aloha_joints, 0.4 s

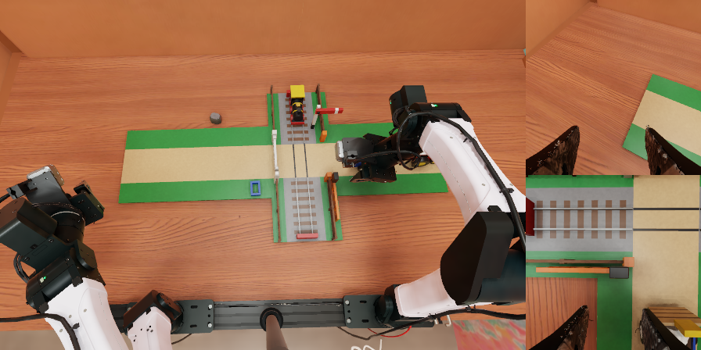R joints -1 100 76 -66 -23 -91, 313 -189 114, 0 39 -92, 100 -2 -1, 39. L joints 40 50 36 -20 12 8, 252 419 194, 75 37 -56, 44 -90 0, 55. Camera 61 35 795, 34 -1 -94, -3 -100 0
[0.702, 0.880, 0.633, -0.355, 0.206, 0.145, 0.57, -0.009, 1.750, 1.318, -1.160, -0.405, -1.580, 0.40]

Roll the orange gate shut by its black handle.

[0.713, 0.895, 0.629, -0.363, 0.222, 0.155, 0.58, 0.003, 1.762, 1.323, -1.150, -0.421, -1.590, 0.40]
